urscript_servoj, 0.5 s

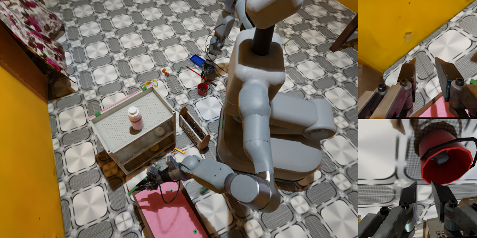R joints 32 16 -145 89 -115 -23 14, 217 -418 121, 25 45 -86, -73 67 14, 19. L joints 4 3 80 -113 -65 -7 -50, 443 545 353, 82 39 -41, 17 -86 -49, 23. Camera 208 707 1366, 9 -49 -87, -98 -18 0
servoj([0.5529, 0.2850, -2.5393, 1.5474, -2.0055, -0.4082, 0.2505]) # right
rq_move(208) # right
servoj([0.0688, 0.0547, 1.3894, -1.9757, -1.1337, -0.1224, -0.8736]) # left
rq_move(197) # left

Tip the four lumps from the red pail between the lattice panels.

servoj([0.3986, 0.3666, -2.4488, 1.5092, -1.9431, -0.4487, 0.2067]) # right
rq_move(194) # left
